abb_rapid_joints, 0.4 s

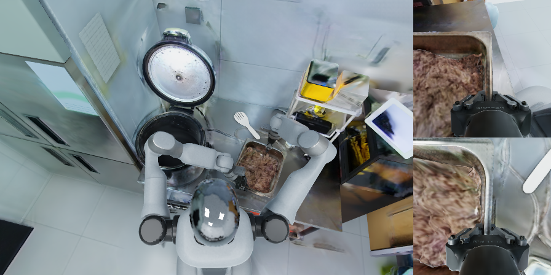R joints -133 -56 54 73 66 -27 -48, 527 -369 72, -2 2 -100, 90 -44 -3, 11. L joints 151 84 -87 -97 -72 20 22, 267 -216 76, -24 -52 -82, -90 43 -1, 13. Camera -149 11 1374, 52 0 -85, -3 -100 -2
T_ROB_R: MoveAbsJ [-132.8,-55.7,53.7,72.9,65.9,-26.9,-48.4], vmax, fine, tool0;
T_ROB_R: g_MoveTo 11.4;
T_ROB_L: MoveAbsJ [150.8,84.4,-87.0,-97.3,-72.3,19.6,22.1], vmax, fine, tool0;
T_ROB_L: g_MoveTo 12.6;

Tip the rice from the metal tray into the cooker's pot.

T_ROB_R: MoveAbsJ [-124.6,-55.8,52.4,73.1,71.3,-26.1,-50.4], vmax, fine, tool0;
T_ROB_R: g_MoveTo 0.0;
T_ROB_L: MoveAbsJ [141.8,81.1,-91.1,-98.6,-70.0,24.8,31.6], vmax, fine, tool0;
T_ROB_L: g_MoveTo 0.0;
